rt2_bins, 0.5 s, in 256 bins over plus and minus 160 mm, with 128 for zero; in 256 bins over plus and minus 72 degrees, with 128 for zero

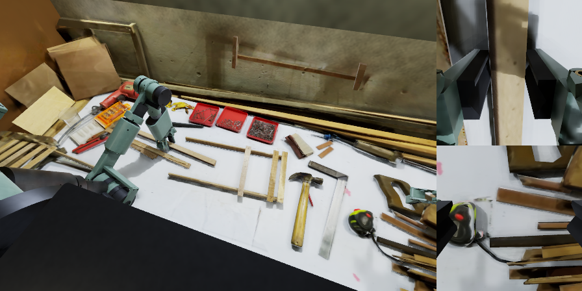R 493 -460 159, 24 0 -97, -5 -100 -2, 75. L 538 406 18, 8 -1 -100, 99 -10 8, 26. Base. Head 20 54. Camera 103 21 744, 55 20 -81, 33 -94 -1

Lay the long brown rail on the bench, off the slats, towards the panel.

0 128 128 128 128 128 128 0 128 128 126 128 128 128 185 128 128 128 128 128
